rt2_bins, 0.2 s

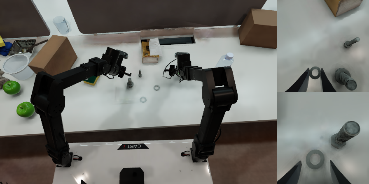R 471 -280 27, 64 -7 -76, -11 -99 0, 48. L 439 51 83, 51 -26 -82, -47 -88 -1, 19. Camera -130 -44 832, 50 0 -87, -3 -100 -2

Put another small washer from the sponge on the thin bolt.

0 128 128 128 128 128 128 113 132 108 130 130 133 120 255
